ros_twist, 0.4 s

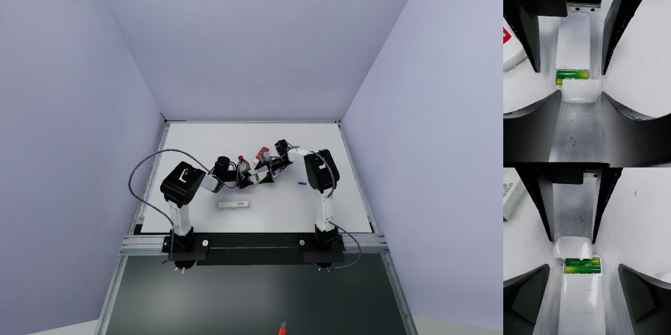R 342 -29 32, -25 91 -34, 96 27 1, 84. L 319 11 39, 23 -92 -33, -97 -26 4, 48. Camera -171 21 957, 52 -1 -85, -1 -100 1

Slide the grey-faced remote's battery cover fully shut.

right_twist: {linear: {x: 0.001, y: 0.000, z: -0.002}, angular: {x: 0.00, y: 0.00, z: 0.00}}
right_gripper: {position: 0.084}
left_twist: {linear: {x: 0.001, y: -0.004, z: -0.014}, angular: {x: 0.00, y: -0.01, z: 0.01}}
left_gripper: {position: 0.043}
